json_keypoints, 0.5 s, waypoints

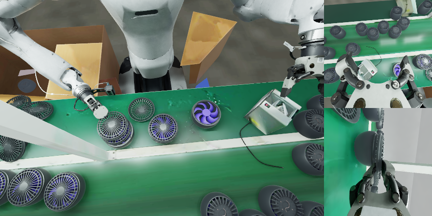R 276 -231 86, 78 61 -13, 10 8 99, 15. L 415 423 347, 81 -10 -58, -12 -99 1, 121. Camera 568 -9 724, -42 6 -90, 13 99 0
{"right": {"points": [182.6, -304.5, 101.7, 274.6, -232.6, 68.8, 278.2, -229.9, 104.0]}, "left": {"points": [317.8, 435.6, 415.8, 406.6, 353.3, 347.3, 423.6, 492.9, 346.0]}}

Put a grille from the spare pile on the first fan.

{"right": {"points": [181.5, -304.5, 139.0, 274.7, -232.9, 112.9, 276.7, -231.1, 132.7]}, "left": {"points": [317.9, 435.5, 416.0, 406.6, 353.3, 347.3, 423.7, 492.8, 346.2]}}
